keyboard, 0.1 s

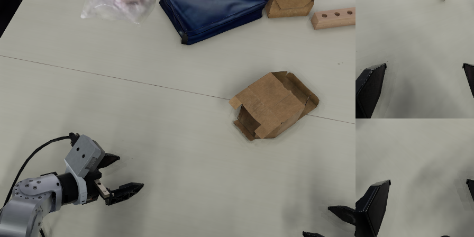R 251 633 117, -65 56 52, 75 33 57, 80. L -96 630 207, 76 51 41, 61 -33 -72, 80. Camera 688, 0 89 45, 100 0 0

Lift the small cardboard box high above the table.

R> a2 r1 w4 i1 e1 l3
